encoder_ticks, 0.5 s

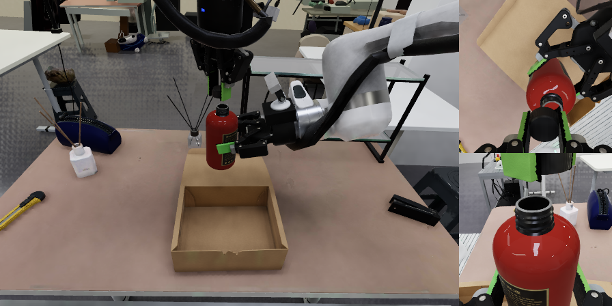R joints 76 -11 -44 -137 93 129 -127, 407 24 226, -1 97 -25, 100 0 -1, 70. L joints -47 1 4 -87 0 89 3, 413 29 340, 0 -1 -100, -69 -72 0, 31. Camera -54 20 554, 78 -3 -62, 0 -100 4
2910,1918,1545,487,3104,3516,605,70,1515,2063,2091,1054,2046,3066,2086,31

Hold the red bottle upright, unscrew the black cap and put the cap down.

2907,1916,1543,487,3102,3518,605,29,1558,1837,2123,763,2069,3125,2156,0
